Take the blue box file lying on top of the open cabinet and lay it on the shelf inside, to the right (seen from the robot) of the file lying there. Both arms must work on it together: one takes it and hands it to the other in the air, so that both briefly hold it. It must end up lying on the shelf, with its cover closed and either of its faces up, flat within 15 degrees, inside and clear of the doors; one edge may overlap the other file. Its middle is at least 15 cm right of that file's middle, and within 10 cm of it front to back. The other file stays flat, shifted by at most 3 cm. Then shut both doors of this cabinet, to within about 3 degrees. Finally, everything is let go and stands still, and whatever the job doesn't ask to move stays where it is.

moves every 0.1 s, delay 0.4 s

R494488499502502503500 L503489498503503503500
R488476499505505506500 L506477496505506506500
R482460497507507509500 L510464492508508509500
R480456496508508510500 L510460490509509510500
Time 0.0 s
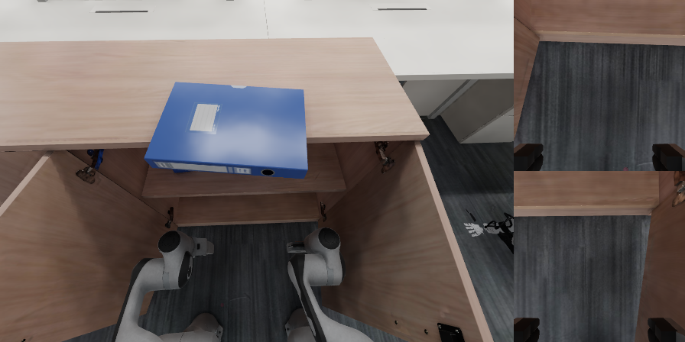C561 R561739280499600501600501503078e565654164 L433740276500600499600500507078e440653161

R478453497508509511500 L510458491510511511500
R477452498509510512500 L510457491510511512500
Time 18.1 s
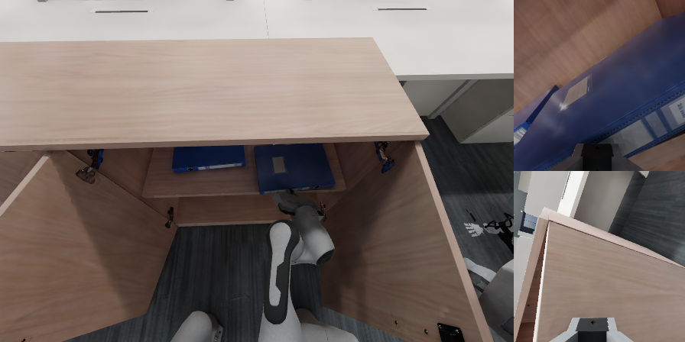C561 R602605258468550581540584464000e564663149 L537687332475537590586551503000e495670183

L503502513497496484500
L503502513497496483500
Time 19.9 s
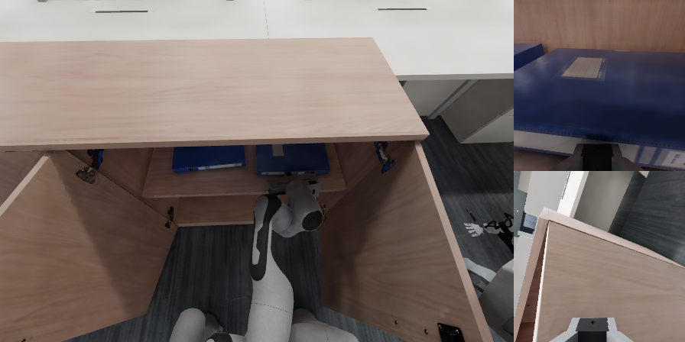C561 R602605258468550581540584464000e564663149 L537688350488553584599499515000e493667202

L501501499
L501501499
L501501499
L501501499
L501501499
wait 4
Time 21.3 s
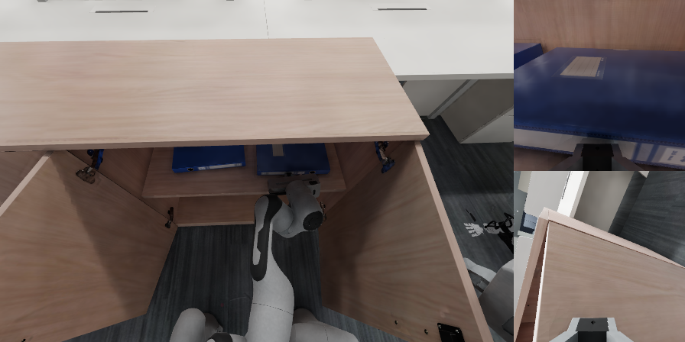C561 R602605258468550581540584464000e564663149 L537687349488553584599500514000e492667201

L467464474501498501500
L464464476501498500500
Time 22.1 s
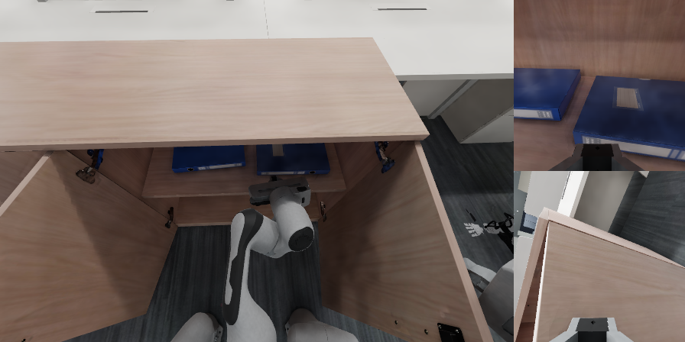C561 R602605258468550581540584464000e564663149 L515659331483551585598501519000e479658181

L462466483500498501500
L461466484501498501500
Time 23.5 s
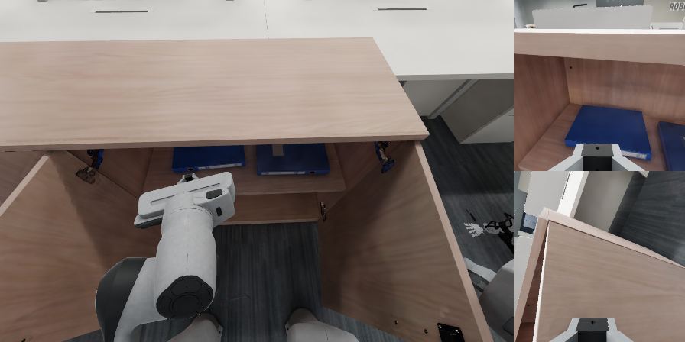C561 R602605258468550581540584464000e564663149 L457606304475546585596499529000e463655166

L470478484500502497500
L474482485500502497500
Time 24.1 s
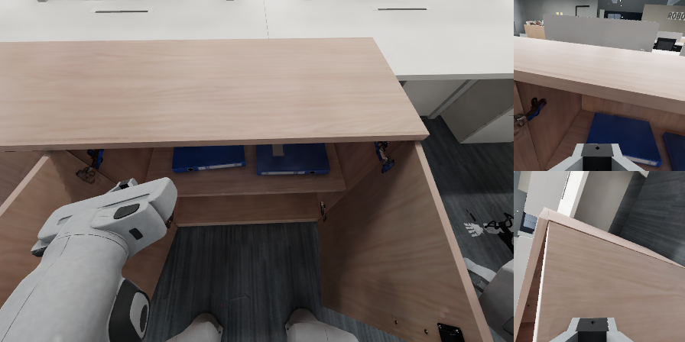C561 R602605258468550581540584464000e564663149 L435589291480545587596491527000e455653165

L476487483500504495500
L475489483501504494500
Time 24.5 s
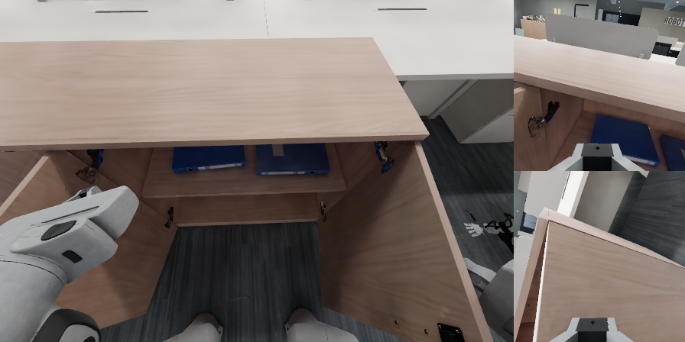C561 R602605258468550581540584464000e564663149 L425582284486546588596484524000e451652165

L477492479500506492500
L477494479500506492500
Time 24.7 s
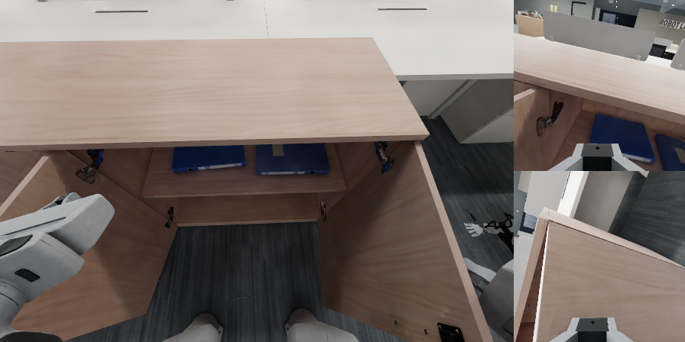C561 R602605258468550581540584464000e564663149 L420580280491545589596479521000e448652165

L476495480500506491500
L476496480501506491500
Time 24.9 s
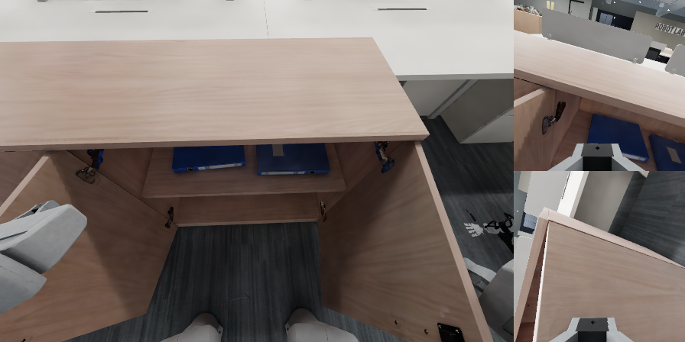C561 R602605258468550581540584464000e564663149 L415578275496545589595473517000e446652164

L475497480501506491500
L474498482500506491500
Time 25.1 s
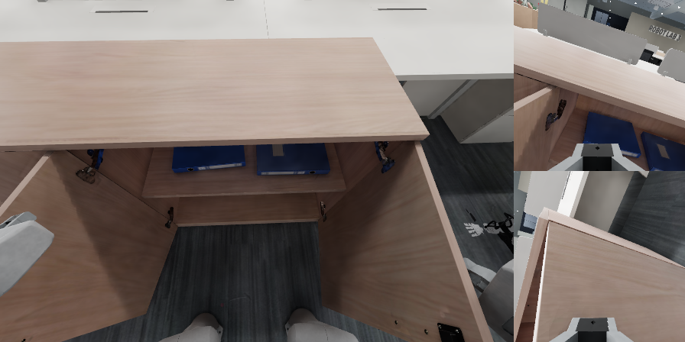C561 R602605258468550581540584464000e564663149 L410576270503544590594468513000e442652164

L473499483499506492500
L471501485499506492500
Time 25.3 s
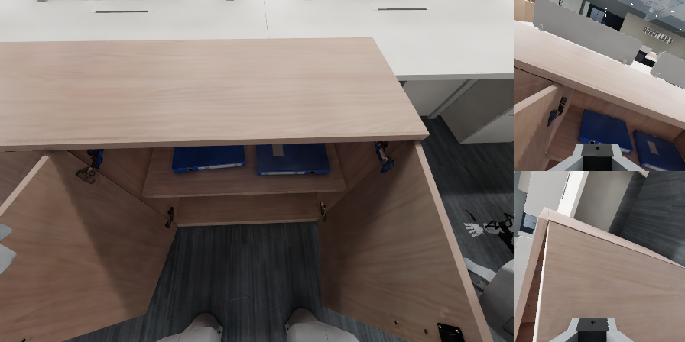C561 R602605258468550581540584464000e564663149 L405575265511543590592461508000e439652163

L471502486499506492500
L469506489499505492500
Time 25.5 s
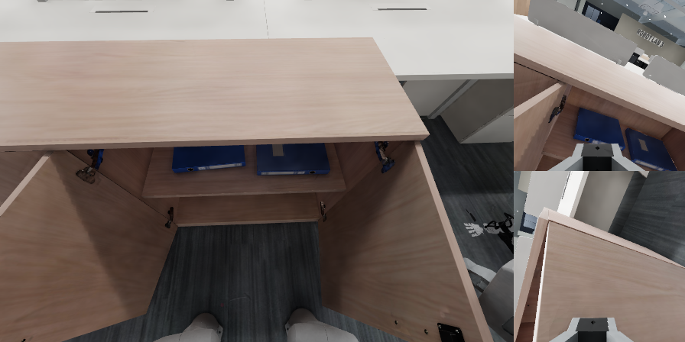C561 R602605258468550581540584464000e564663149 L400575260518541590589454503000e436652163

L469507492499505493500
L470511498498504494500
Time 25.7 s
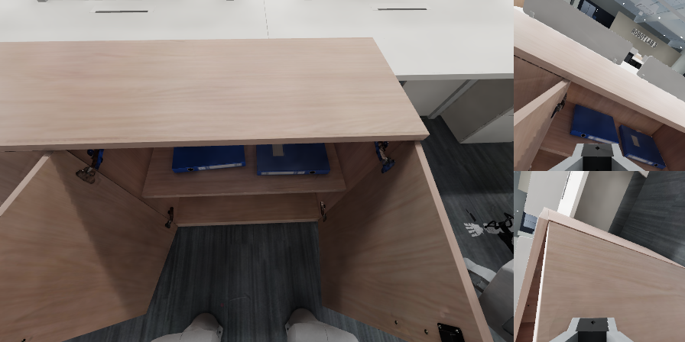C561 R602605258468550581540584464000e564663149 L394575256524540588586449500000e432652164

L469513500497504495500
L471515505497503496500
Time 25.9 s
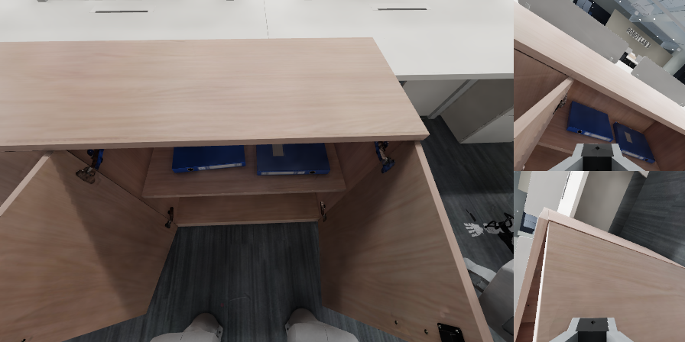C561 R602605258468550581540584464000e564663149 L387576253530538587583444496000e428652165

L472517507497503496500
L473519508497502497500
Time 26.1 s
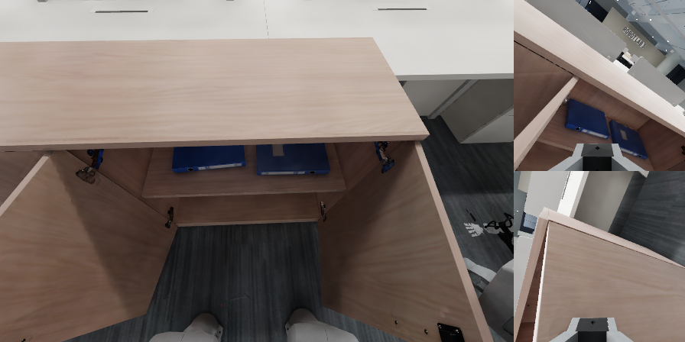C561 R602605258468550581540584464000e564663149 L381578252535537586580440494000e424652166

L473519508497503497500
L474520508496503496500
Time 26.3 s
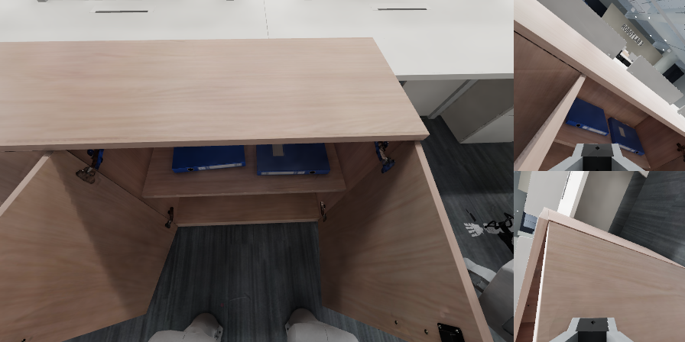C561 R602605258468550581540584464000e564663149 L375581252539538584577437493000e420652168

L475522508495504495500
L480525506494504494500
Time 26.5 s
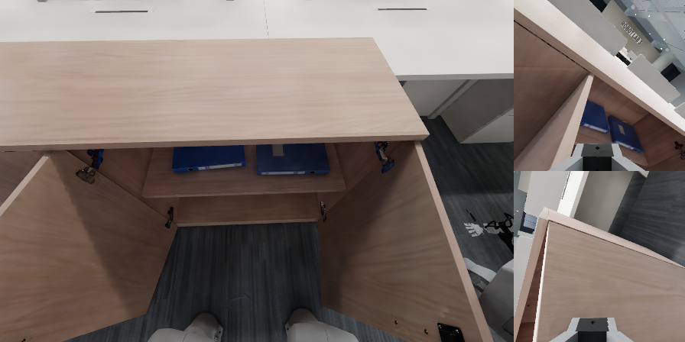C561 R602605258468550581540584464000e564663149 L369585253541538583575435492000e416653170

L485525504494505494500
L491516503496503496500
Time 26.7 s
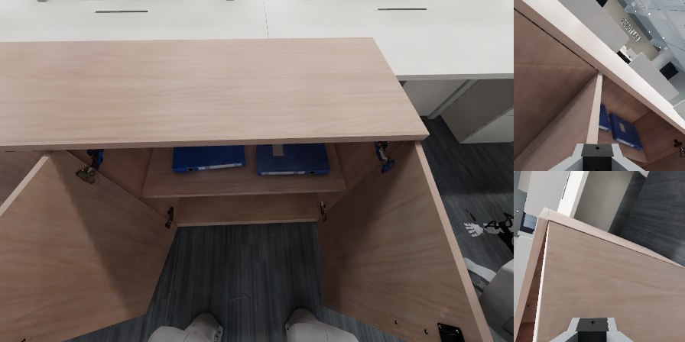C561 R602605258468550581540584464000e564663149 L363590255545539581573432492000e413653172

L501513501496503496500
L509512498495502496500
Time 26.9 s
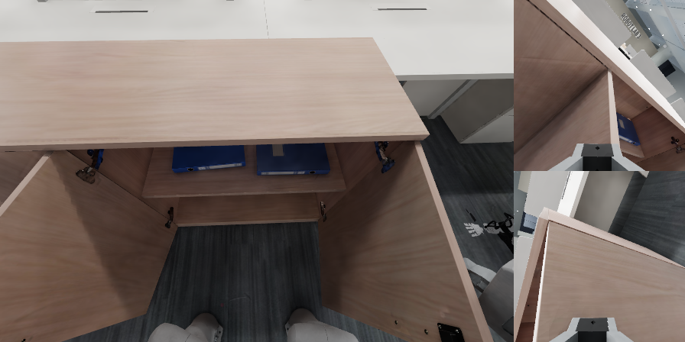C561 R602605258468550581540584464000e564663149 L359595256549540577570429492000e409654174

L510513497496502496500
L507510498498501497500
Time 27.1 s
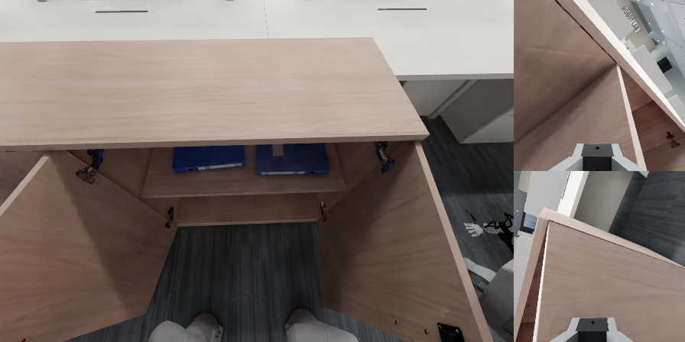C561 R602605258468550581540584464000e564663149 L357599256554540575567426491000e406655174

L507506499
L508503500
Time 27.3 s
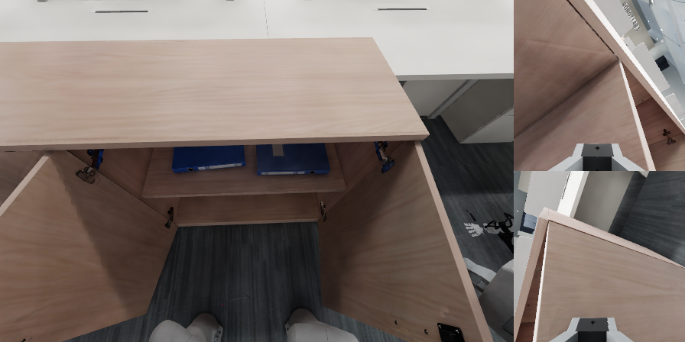C561 R602605258468550581540584464000e564662149 L359602256556541572564424492000e407655173

L508502500
L507502499499500500500
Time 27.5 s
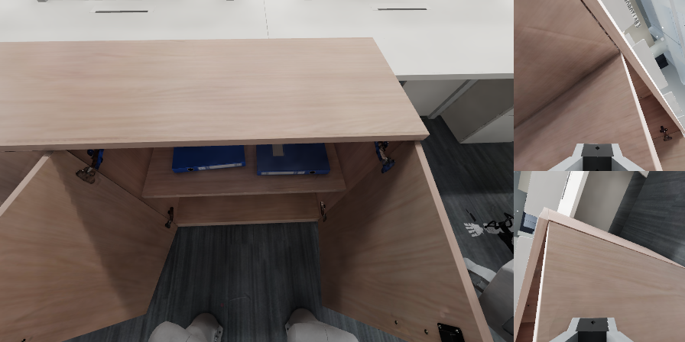C561 R602605258468550581540584464000e564662149 L360604255558540571562422492000e408655171

L506502500
L507502500
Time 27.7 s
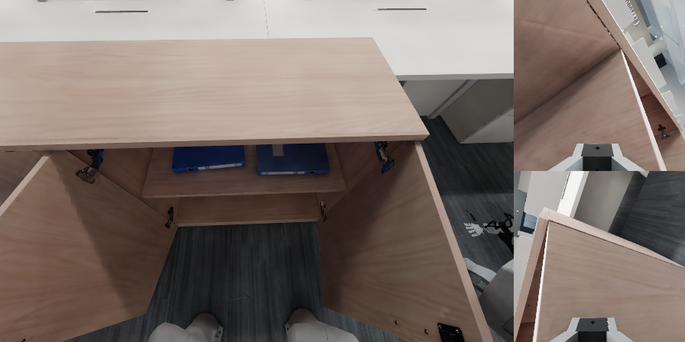C561 R602605258468550581540584464000e564662149 L362604255558540571562422493000e409655169

L504503500
L501502500
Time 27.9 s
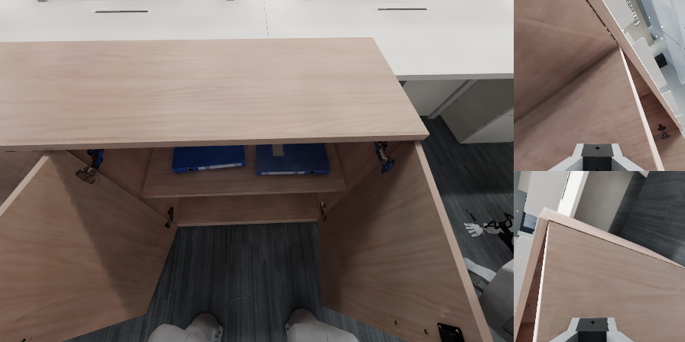C561 R602605258468550581540584464000e564662149 L363604254559540571562422492000e410655168

L500502501
L500501502
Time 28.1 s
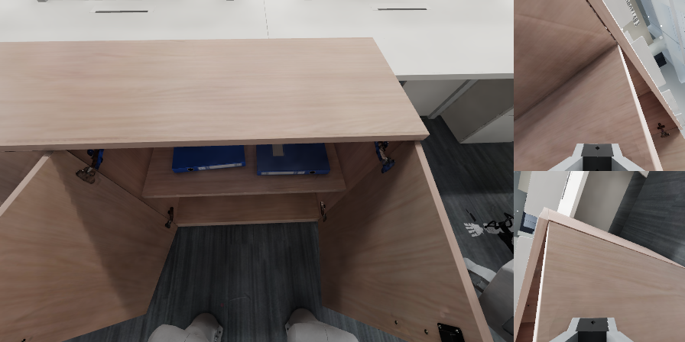C561 R602605258468550581540584464000e564662149 L364604254559540570562422492000e411655168

L500501502
L500501502
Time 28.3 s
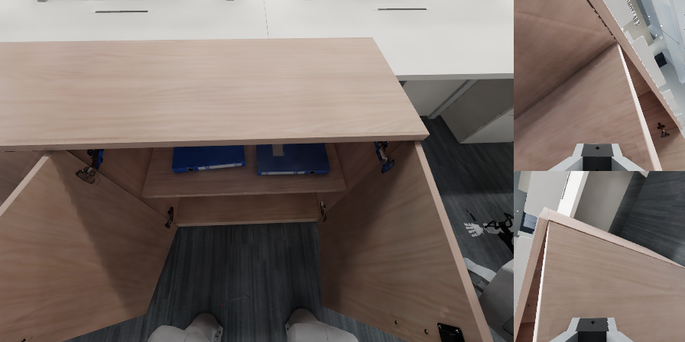C561 R602605258468550581540584464000e564662149 L365604254559540570562422492000e412655167

L500501502
L500501502
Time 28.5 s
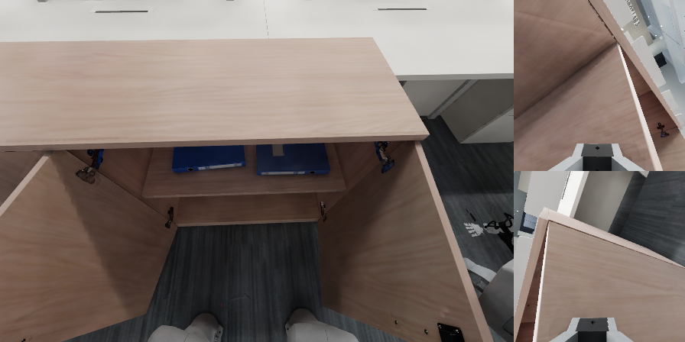C561 R602605258468550581540584464000e564662149 L365604254559540570562422492000e412655167

L500501502
L500501502
L500501502
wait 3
R497500500 L504501499
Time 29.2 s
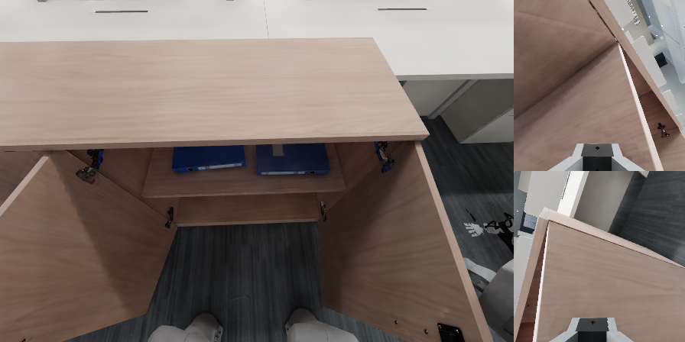C561 R602605258468550581540584464000e564662149 L365604254559540570562422493000e412655167

R493500500 L508500498
R489500500 L512500496499499499500
R489500500 L513500495
R488501500 L515500495500499500500
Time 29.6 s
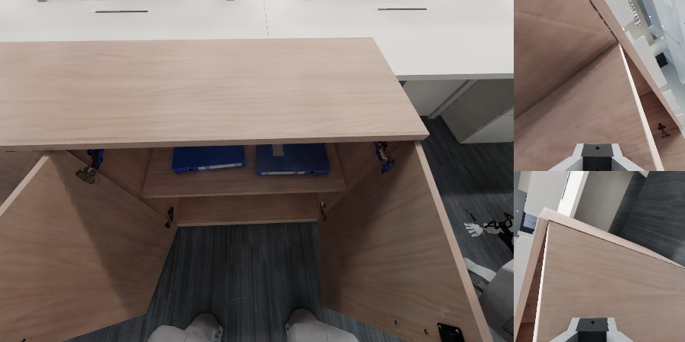C561 R602605258468550581540584464000e564663149 L365605254559541570562422493000e412655167

R486501501 L516501495
R482501501 L521501495500498500500
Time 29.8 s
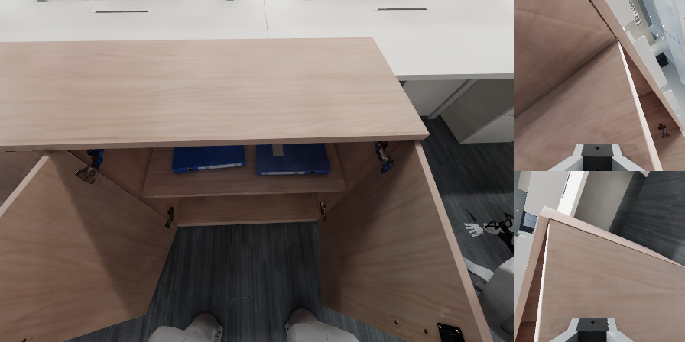C561 R599604258468550581541584464000e563663149 L367605254558541570562422494000e414655165

R481500502 L524501495499498499500
R479500503 L528501496499497500500
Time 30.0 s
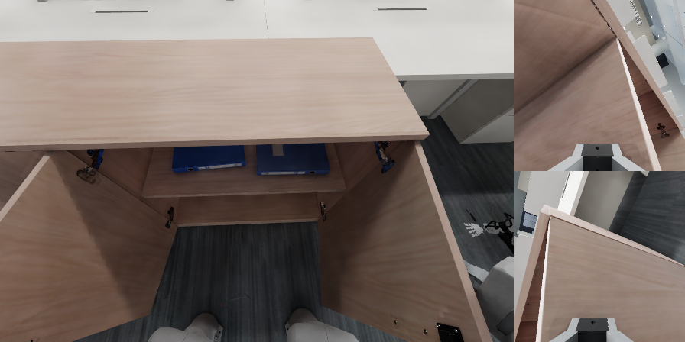C561 R598604258469550581540584464000e563663148 L370604253558541571562422495000e416655163

R477500504 L530501497
R475500505 L533502499500497500500
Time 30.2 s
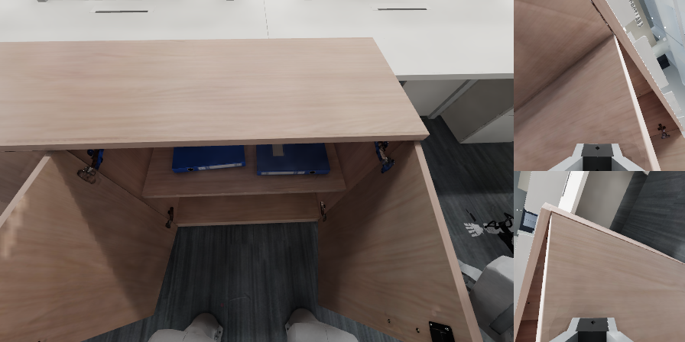C561 R594604259468550581541584464000e562664148 L374604252557541571562422495000e419656160

R473500505 L534502500499497499500
R473501507 L534502502499497500500
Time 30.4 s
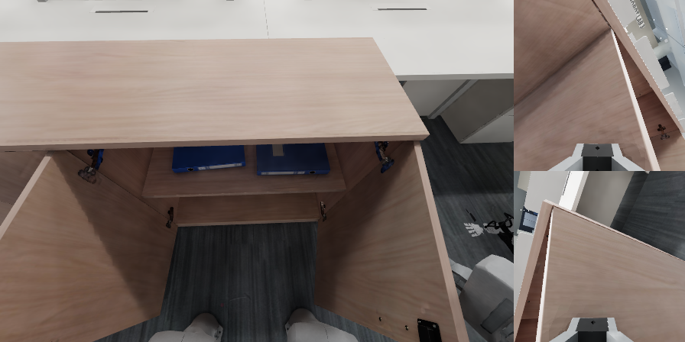C561 R590604259468550581541584464000e560664147 L380604252556542572562422497000e423656157

R472501509 L534501503499498500500
R473501511502500501500 L533501506500497500500
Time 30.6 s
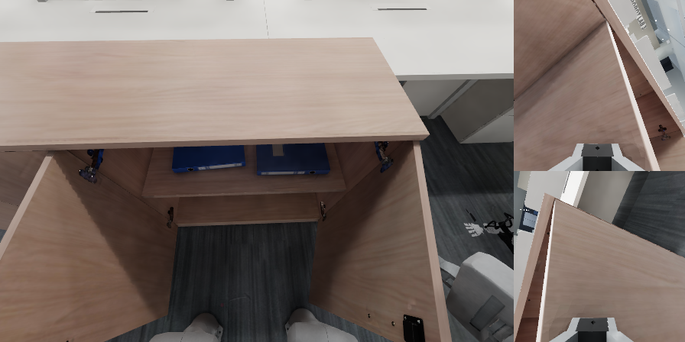C561 R585604260468550581541584464000e559665146 L386604252554542573562422499000e427658153

R473501511 L533501506
R474501511 L533501508500498499500
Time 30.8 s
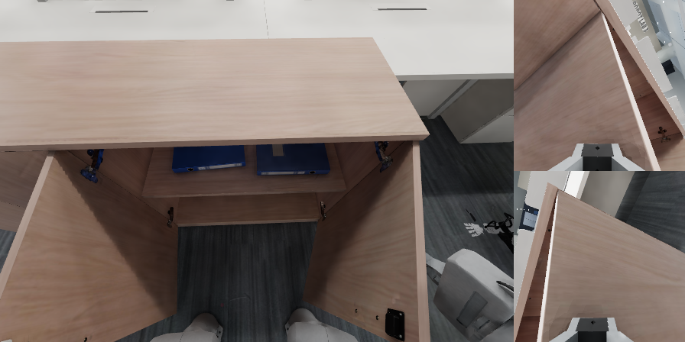C561 R580604261468550581541584464000e557665146 L394604252553543573562422501000e431659150

R474500512 L532501510499498499500
R475500515501499500500 L530501513500497500500
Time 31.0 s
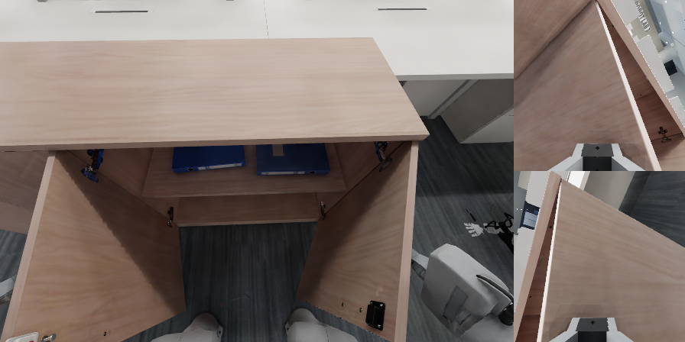C561 R574604264468549581541584465000e556666146 L401604254551543574562422502000e435660148

R475500517 L531501514
R477500517 L530501516500498499500
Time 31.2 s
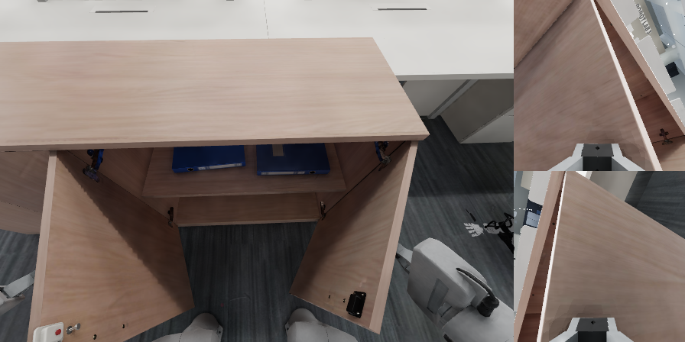C561 R569605266468549581540585465000e555666146 L408604255550543575562422503000e438661146

R477500518 L529500517499498499500
R477500519501499500500 L527500519
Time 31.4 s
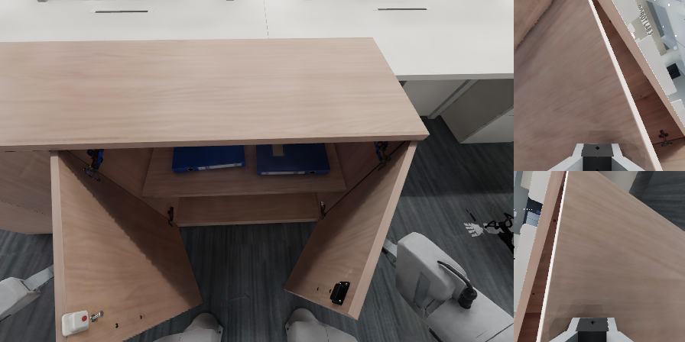C561 R563604269468548581541585466000e554665147 L414604258549544576562422505000e440661146

R478499520 L527500520500498500500
R479499520502499501500 L525500522
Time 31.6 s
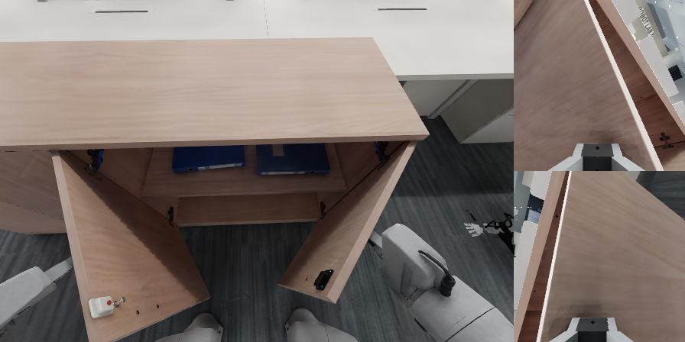C561 R558605273467548581541585466000e553664148 L420605262548544576562422506000e442662146

R480499520 L525500523500498500500
R481500521501499500500 L523500525499498500500
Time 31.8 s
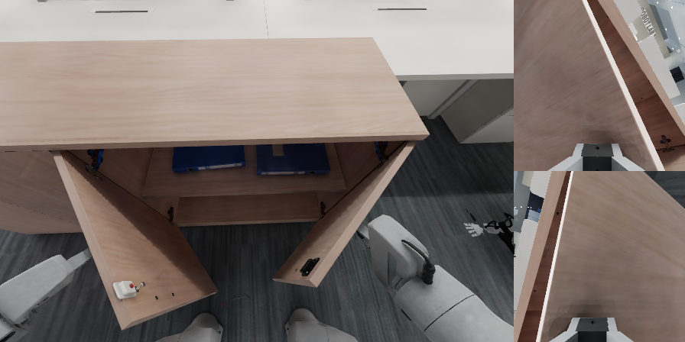C561 R554605276467548581541585467000e553663150 L426605265547544577562422507000e444661146

R482500523501499500500 L521500526
R483499524501498500500 L520499527500499500500
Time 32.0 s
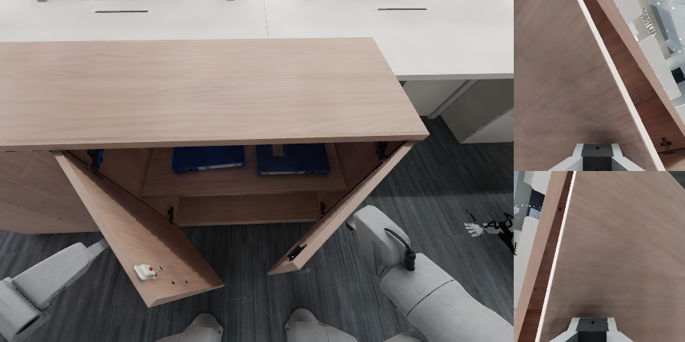C561 R549605281466547581542585468000e552662151 L432605270545544577562422508000e445661147

R483499524 L519499528500499500500
R484498524501498500500 L518499529500498500500
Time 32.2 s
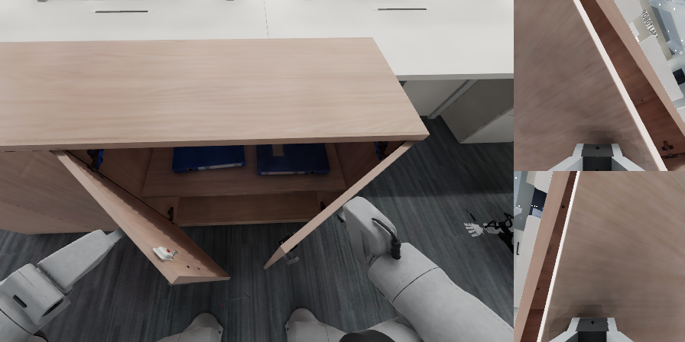C561 R546605285466547581542585469000e552660154 L437605275544545578562422509000e447659149

R485498525 L517498529
R487499526502498501500 L514498530500499500500
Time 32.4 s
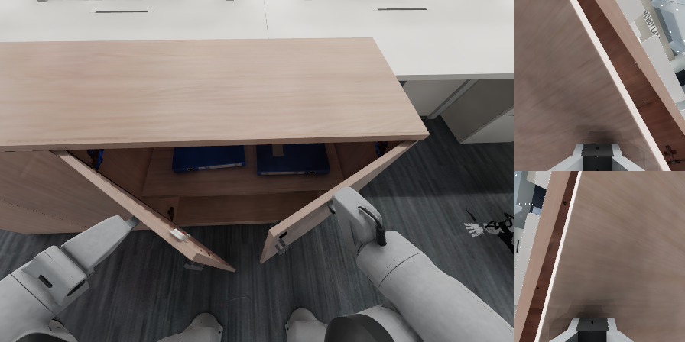C561 R542605290465546581542585470000e552658157 L441605281543545578563423510000e447658152

R487499526 L512498531499499500500
R488499526502498500500 L510499533499498501500
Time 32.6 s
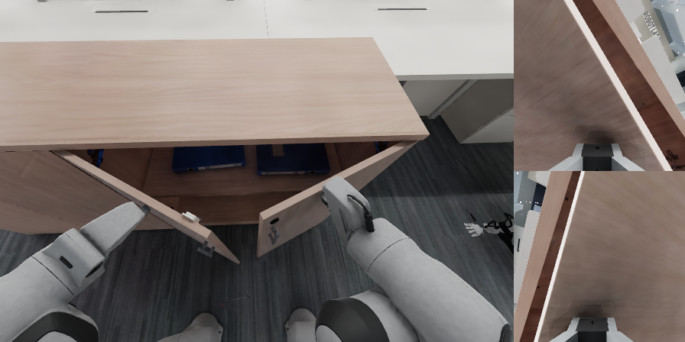C561 R539605295464546581543585471000e552656160 L445605287542545578563423511000e448656155

R489499525502498499500 L509499532
R494499515 L505499519
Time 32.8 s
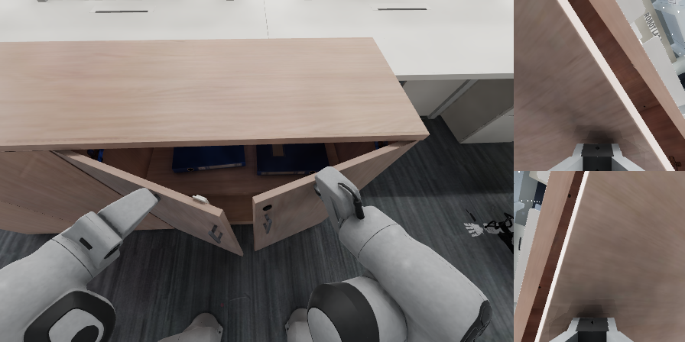C561 R536605301463545581543586472000e553654164 L448605293542546579563423511000e448654159

R495499512 L502498515
R495498511501499500500 L501498514
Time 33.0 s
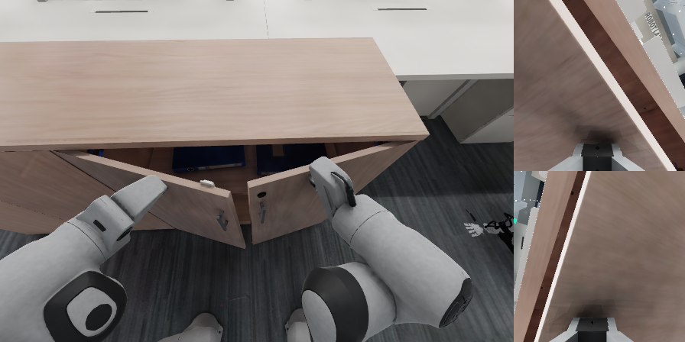C561 R534605306461545581543586473000e553653168 L450605300540546579563424513000e448652164

R495499515 L503499519
R497500513 L502500517500499501500
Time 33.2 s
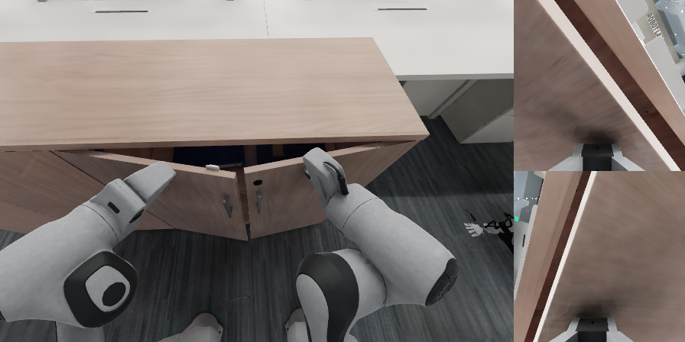C561 R533605311461544581544586474000e554652171 L452605306540547579563424513000e447651168

R497498508501499500500 L501499510
R497498505 L500499507
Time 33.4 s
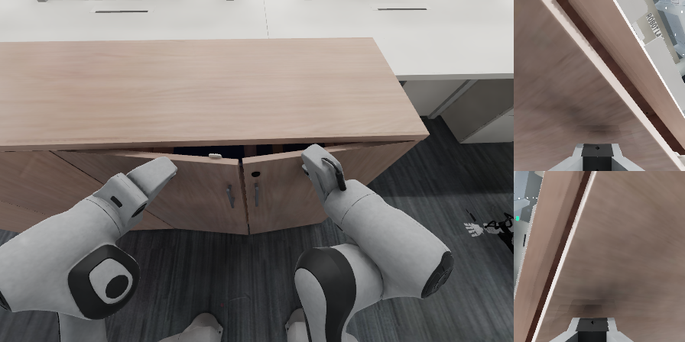C561 R532604312460544581544586475000e554651173 L452605308540547579563424513000e447650171

R498500506 L500499508
R498500506 L499499509
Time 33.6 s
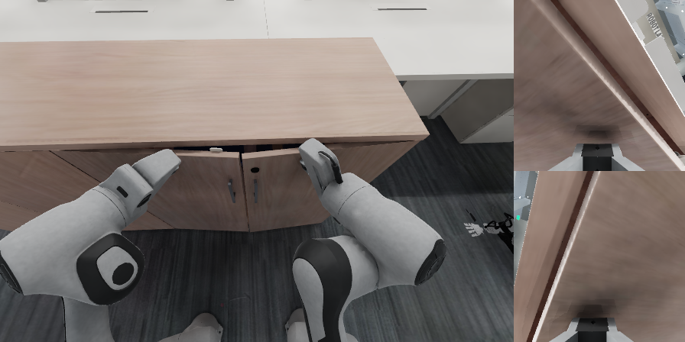C561 R532605316460543581544586475000e554650176 L453605312539547579564424513000e447649173

R497499506 L500499508
R497499506501499500500 L500500508
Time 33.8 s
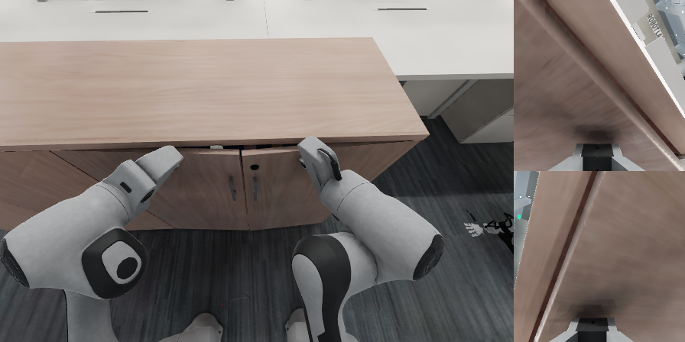C561 R531604317459543581544586476000e554650177 L454605313539547579564424513000e447649175

R498499505 L500500506
R499500502 L499499504
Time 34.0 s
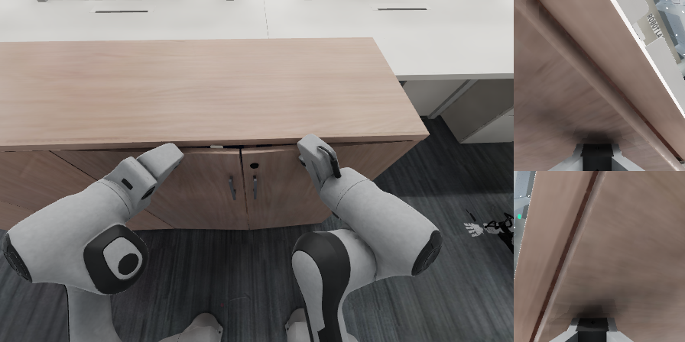C561 R531605318459543581544586476000e555649178 L454605315539547579564424513000e446648176

L499499501
R499499499
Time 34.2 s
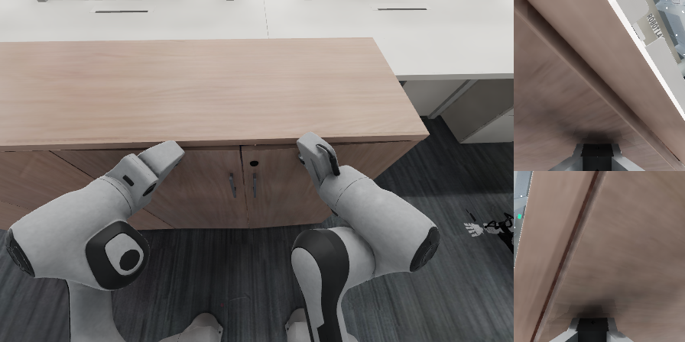C561 R531604319459543580545586477000e555649179 L454605316539547579564424513000e446648177

R498499499
hold
